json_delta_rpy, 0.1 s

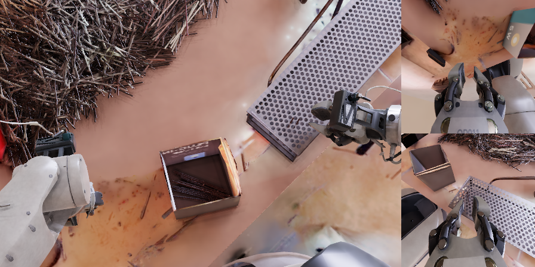R 339 -307 143, 61 64 -46, 72 -69 -1, 18. L 402 164 198, 0 0 -100, -31 -95 0, 20. Camera 149 62 1383, 22 -13 -97, -50 -86 0

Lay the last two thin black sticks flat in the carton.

{"right": {"position": {"x": 0.7, "y": 0.2, "z": -2.6}, "grip": 0.15}, "left": {"grip": 0.16}}
